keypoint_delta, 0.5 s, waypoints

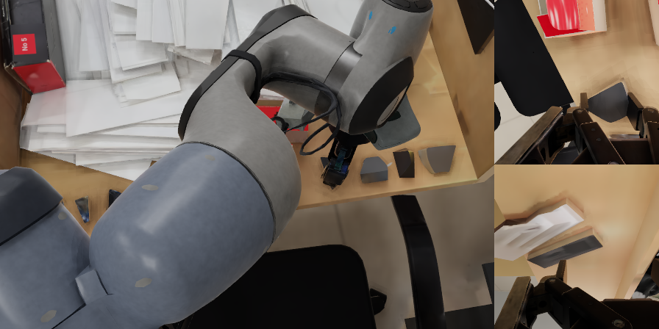R 445 458 410, -6 86 50, -99 2 -15, 87. L 103 835 264, -14 95 -29, 31 32 90, 43. Camera 861, -4 95 31, 100 5 0

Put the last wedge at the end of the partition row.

R500500500496500499504500501 L498500502489487460514513533
